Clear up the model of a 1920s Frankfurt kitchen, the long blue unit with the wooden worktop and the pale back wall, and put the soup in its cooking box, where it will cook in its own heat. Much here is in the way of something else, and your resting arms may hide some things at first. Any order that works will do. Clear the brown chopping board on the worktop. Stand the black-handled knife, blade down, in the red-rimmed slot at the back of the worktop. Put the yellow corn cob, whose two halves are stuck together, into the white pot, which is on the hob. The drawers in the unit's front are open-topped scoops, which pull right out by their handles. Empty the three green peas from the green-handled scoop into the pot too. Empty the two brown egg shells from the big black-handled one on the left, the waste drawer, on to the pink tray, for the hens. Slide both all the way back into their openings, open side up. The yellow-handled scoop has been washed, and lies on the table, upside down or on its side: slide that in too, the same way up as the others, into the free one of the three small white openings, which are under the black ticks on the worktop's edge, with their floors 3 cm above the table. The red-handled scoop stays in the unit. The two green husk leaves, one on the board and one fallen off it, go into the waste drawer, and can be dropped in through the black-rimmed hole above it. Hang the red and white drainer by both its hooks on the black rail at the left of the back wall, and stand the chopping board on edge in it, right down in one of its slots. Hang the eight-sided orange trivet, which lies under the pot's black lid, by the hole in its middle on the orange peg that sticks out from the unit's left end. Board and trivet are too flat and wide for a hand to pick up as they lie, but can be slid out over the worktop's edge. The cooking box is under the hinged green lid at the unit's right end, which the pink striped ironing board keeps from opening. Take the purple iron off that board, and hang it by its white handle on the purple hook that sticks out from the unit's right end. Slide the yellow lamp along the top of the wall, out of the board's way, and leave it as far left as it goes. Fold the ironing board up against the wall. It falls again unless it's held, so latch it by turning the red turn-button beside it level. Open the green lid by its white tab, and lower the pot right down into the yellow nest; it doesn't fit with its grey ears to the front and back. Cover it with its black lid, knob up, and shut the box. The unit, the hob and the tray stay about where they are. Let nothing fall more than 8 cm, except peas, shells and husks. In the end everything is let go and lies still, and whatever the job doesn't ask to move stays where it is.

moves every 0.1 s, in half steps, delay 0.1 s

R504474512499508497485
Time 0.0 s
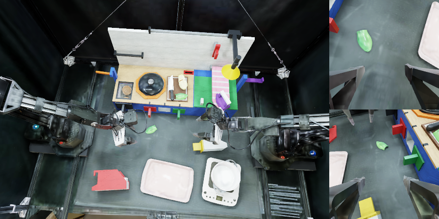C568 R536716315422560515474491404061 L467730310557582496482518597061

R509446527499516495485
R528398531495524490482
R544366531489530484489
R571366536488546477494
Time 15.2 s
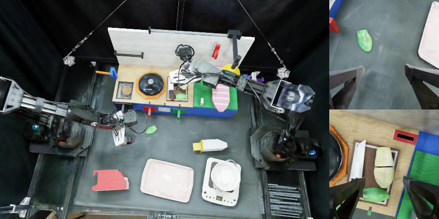C568 R523709366497596529402502482059 L467731310557582496482518597061

R500476507
R500476507
R502476508
R500476507
R500476507
R502476508
R500476507
R500478507
R498482511
R495486516
R495496520
R491500523
R495504523
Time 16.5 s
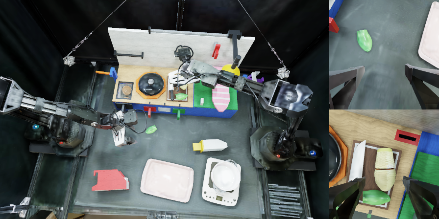C568 R522711367497596528402503481059 L467731310557582496482518597061

R496508521
R502508520502502504500
R503508518
R502496515503502502460
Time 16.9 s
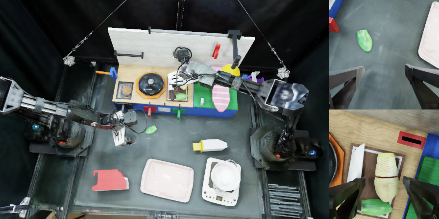C568 R522716369497596528402502481059 L467731310557582496482518597061

R502488513503500502460
R501480510502500504460
R501478510502500504469
R499478509504500505469
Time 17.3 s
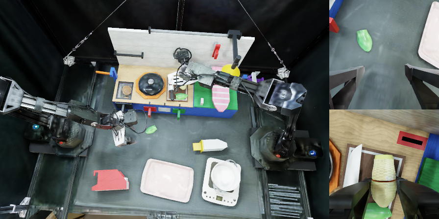C568 R522718369497596528402503481031 L467731310557582496482518597061

R501478510504502505470
R501478510
R499476509
R502478508
R501478510
R502478508
R501478510
R499476509
R502478508
R502478508
R502478508
R499476509
R501478510
R502478508
R502480508
R500478507
R500478507
R502456508
R500430507
R509410473503500507490
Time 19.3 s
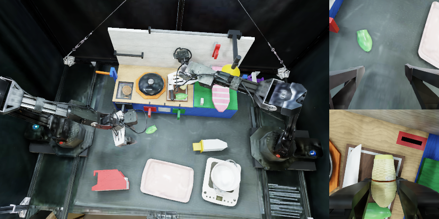C568 R522717369498596528402503482031 L467731310557582496482518597061

R521402438504498509490
R538426392502498508490
R549460359
R556480347499496502490
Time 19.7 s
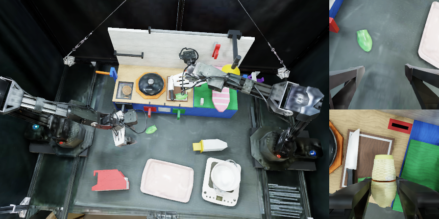C568 R528708358497596527401502483031 L467731310557582496482518597061

R559486349
R563488351499496502490
R563490351
R563494351499498502490
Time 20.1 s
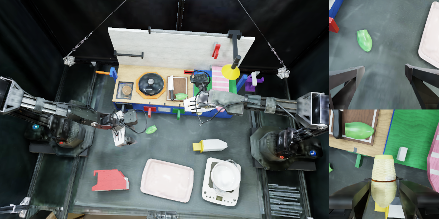C568 R538707331497597526402502482031 L467731310557582496482518597061

R564496352499498502490
R564500352498496499490
R565500350
R564500352498496499490
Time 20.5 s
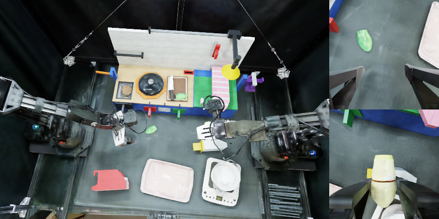C568 R549708304498597525402502482031 L467731310557582496482518597061

R565500350497496501490
R565502355496496500490
R565504359
R549530401
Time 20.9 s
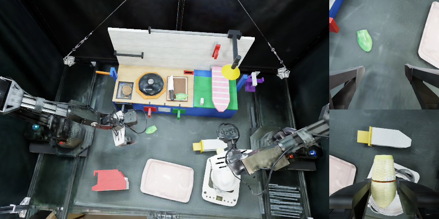C568 R560709278497597523402502482031 L467731310557582496482518597061

R531556437502496497490
R513568475
R506568490
R504564498
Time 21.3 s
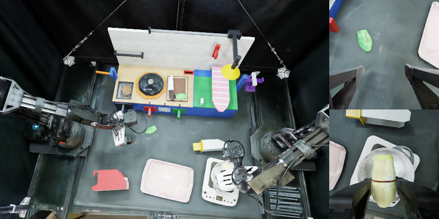C568 R565718267498597523402503480031 L467731310557582496482518597061

R501558498
R503554499
R503554499
R504546500
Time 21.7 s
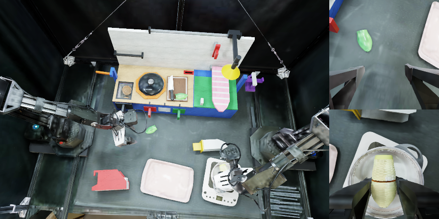C568 R566729267499597523402503481031 L467731310557582496482518597061

R503538499
R503522499
R503510499
hold
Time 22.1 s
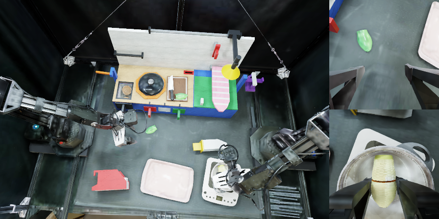C568 R566735267498597523402503481031 L467731310557582496482518597061

hold
hold
hold
hold
hold
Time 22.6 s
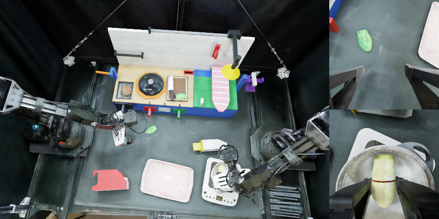C568 R566735267498597523402503480031 L467731310557582496482518597061

hold
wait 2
R498498499500502500516
R500500500500500500516
R498498499500500500513
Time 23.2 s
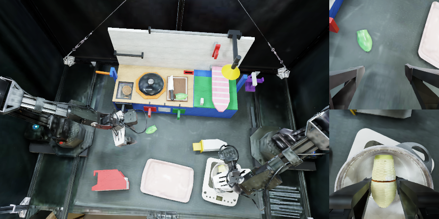C568 R566735268498597524402503480038 L467731310557582496482518597061

hold
hold
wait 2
R498478499
R497456498
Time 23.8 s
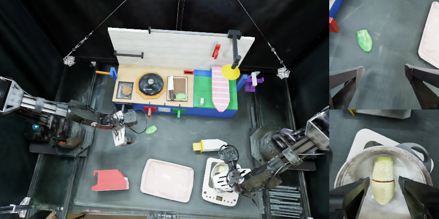C568 R567735268499597524402504481045 L467731310557582496482518597061

R492428493496500502500
R491414492495500504500
R490408494495500504500
R490408494495500504500
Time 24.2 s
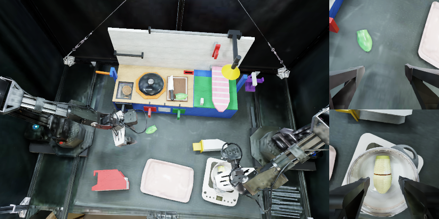C568 R567724268500597524402504481045 L467731310557582496482518597061

R460436534507504504500
R429464574517508506500
R404494612526516507494
R393506629531518507494
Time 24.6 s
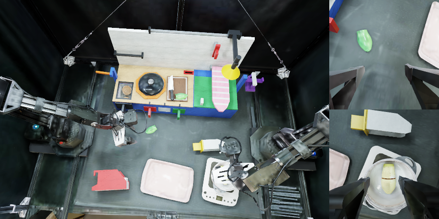C568 R560716274499595530402504483044 L467731310557582496482518597061

R389512636534518506493
R387514635535516507495
R389514636536516506500
R389514636535516505500
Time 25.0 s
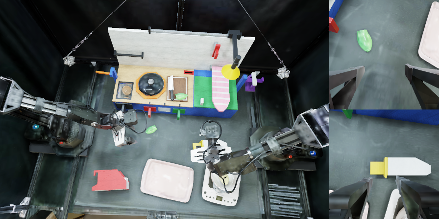C568 R542720297501587549400505494036 L467731310557582496482518597061

R390512639535518507500
R390510642535518507500
R411516626529514506500
R433520614524512507500
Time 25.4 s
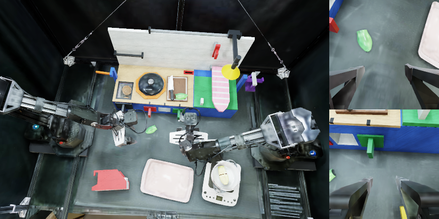C568 R524725320506575566400504504036 L467731310557582496482518597061

R461518579515508507500
R481516554506504506500
R488502530501502505500
R491492518
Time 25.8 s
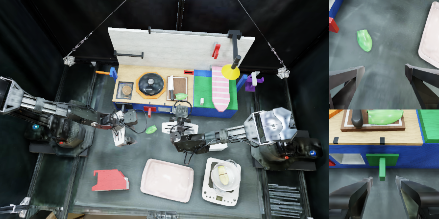C568 R519731331508570571400503508036 L467731310557582496482518597061

R496488514
R495488511
R494486513
R495488511
R494486513
R494486513
R494486513
R495488511
R495488511
R495488511
R495488509
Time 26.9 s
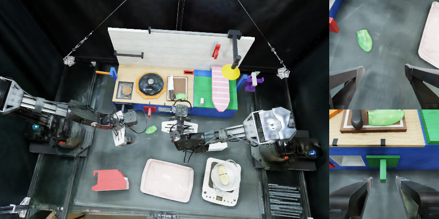C568 R518731332508570571400503508036 L467731310557582496482518597061

R496490507
R496490507
R495488509
R493488508
R496488507
R495488509
R495488509
R496488507
R496494514
R495502520
R496510530
R500518535
R503520534
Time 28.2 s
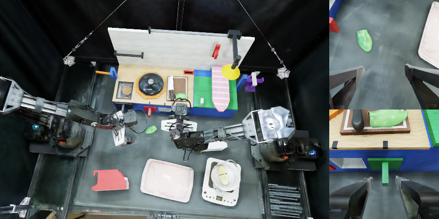C568 R518732335507570571400502508036 L467731310557582496482518597061

R505520531
R504512524502502501464
R505504515502502501464
R505498508502502501480
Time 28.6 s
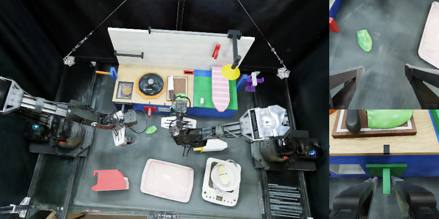C568 R518736339507570571400502509016 L467731310557582496482518597061

R500500507501500503490
R500498507501500503490
R499498506501500503490
R499496506
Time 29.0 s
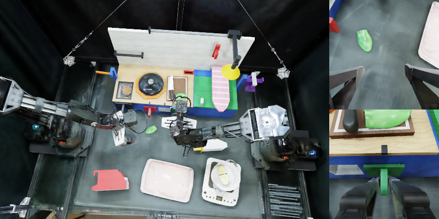C568 R518736339508569572400502509011 L467731310557582496482518597061

R500498507
R500496507
R500498507
R500498507
R500498507
R500498507
R500498507
R500498507
R500498507
R500498507
R500498507
R500498507
R497496482
R494496456
R491496422
R486492393
R485490378
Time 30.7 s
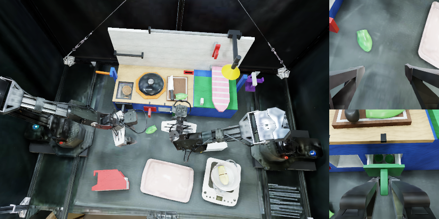C568 R518736332508569572400501509011 L467731310557582496482518597061

R486488381498498503490
R487486398
R489486411
R491456434
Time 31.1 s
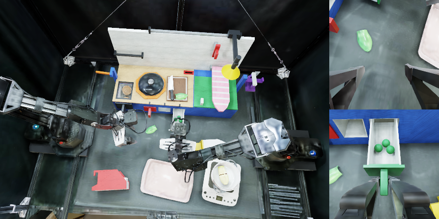C568 R516736313507569572400501509011 L467731310557582496482518597061

R493426446
R509398454498496503490
R524378453497492505490
R550386437497484505490
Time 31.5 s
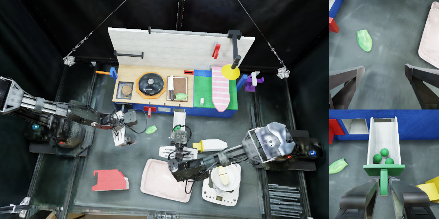C568 R517726305507569572400502508011 L467731310557582496482518597061

R577408423499478502490
R594430412500472500490
R600440409500470500490
R603456408498470499490
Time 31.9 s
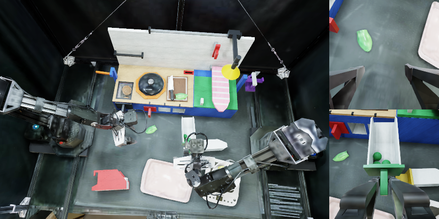C568 R530712291497570572400501495011 L467731310557582496482518597061

R603466411498472499490
R604484409498472499490
R606496410498472499490
R604506409498472499490
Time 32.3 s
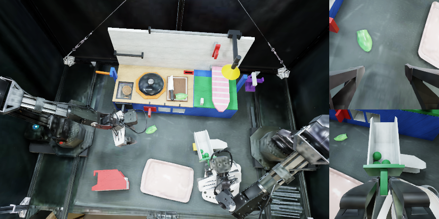C568 R547708275485570569403502478011 L467731310557582496482518597061

R604508409498472499490
R606510410497472498490
R606510410498472496490
R605510412498472496490
